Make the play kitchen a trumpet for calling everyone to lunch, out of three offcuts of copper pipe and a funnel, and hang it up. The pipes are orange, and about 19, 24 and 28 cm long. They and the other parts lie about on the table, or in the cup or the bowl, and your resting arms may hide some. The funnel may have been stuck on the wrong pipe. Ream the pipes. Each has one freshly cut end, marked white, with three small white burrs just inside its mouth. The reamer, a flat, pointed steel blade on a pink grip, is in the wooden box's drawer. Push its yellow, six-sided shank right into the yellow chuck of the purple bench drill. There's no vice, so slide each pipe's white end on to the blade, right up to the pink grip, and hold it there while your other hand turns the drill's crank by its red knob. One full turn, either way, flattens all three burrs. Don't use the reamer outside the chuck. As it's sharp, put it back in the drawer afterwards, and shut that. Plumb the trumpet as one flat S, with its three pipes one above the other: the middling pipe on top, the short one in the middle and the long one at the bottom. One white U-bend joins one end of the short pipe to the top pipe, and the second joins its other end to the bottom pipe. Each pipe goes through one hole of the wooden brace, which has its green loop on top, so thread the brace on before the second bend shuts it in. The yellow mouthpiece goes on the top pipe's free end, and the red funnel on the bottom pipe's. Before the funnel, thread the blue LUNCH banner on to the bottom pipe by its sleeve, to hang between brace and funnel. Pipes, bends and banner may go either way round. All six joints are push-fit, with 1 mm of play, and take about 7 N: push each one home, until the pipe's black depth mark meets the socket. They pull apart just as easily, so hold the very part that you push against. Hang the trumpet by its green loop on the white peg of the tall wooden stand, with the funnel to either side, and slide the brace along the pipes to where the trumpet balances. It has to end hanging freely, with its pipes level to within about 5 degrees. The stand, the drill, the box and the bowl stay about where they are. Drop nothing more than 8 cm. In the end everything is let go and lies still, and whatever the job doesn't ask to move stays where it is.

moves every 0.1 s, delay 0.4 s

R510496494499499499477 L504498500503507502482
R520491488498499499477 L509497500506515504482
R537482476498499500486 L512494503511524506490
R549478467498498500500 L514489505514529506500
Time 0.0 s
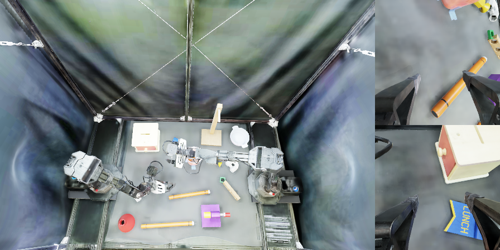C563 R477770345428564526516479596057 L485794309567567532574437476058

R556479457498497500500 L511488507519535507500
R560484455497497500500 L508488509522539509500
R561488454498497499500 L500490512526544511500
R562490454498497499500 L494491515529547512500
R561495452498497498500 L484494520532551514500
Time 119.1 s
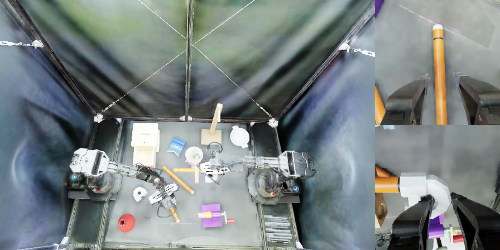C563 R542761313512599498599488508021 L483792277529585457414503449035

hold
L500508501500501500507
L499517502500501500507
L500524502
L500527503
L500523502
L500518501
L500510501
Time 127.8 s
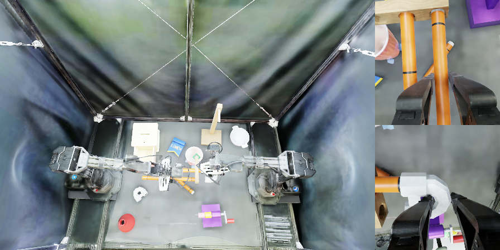C563 R542762313513599498599488508021 L496765307555584500497502400020

L515499500
L511499500
L508499500
L505498500
L503498501
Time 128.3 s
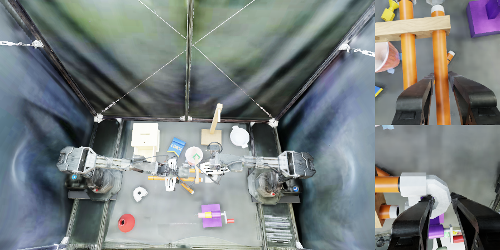C563 R542762313513599498599488508021 L503765307555584500497502400020

L501498501
hold
L501498501
hold
hold
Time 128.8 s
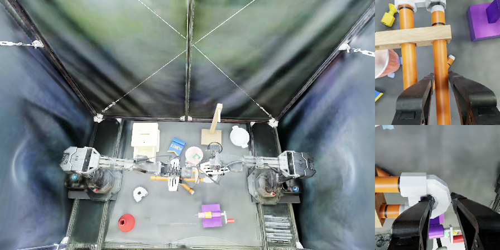C563 R542762313513599498599488508021 L505765307554584500497502400020

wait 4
L502499501
L504498501
L507498501
L510499500
L512499500
L513499500
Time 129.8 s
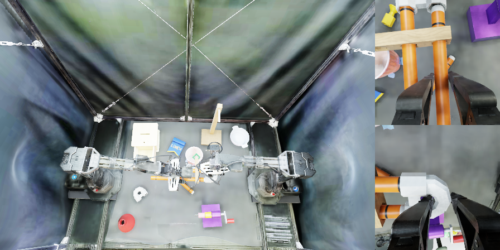C563 R542762313513599498599487508021 L506764307555584500497502400020

R497501500 L514498499
R495500499 L517496499
R494500499500500503490 L518494499501500497490
R492499499500500505490 L500500500500500500490
R492499497499500505490 L500500500500500500490
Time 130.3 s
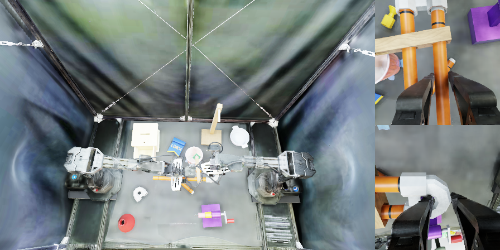C563 R544762314516599498599485507021 L508765307552585500498502400020

R493499498500499504490
R497498498
R498499498
R498499498
R498498498
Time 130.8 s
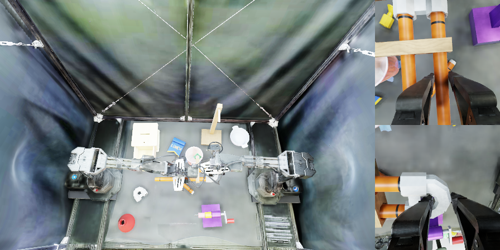C563 R543762314514599498599487507021 L510766307551586500498501400020

R498498498
R499499498 L504498500
R498498498 L508498500500501501490
R498498498 L511497501
R499499499 L513496500501501501490
R498499499 L515495501
R497498499 L516495500501501500490
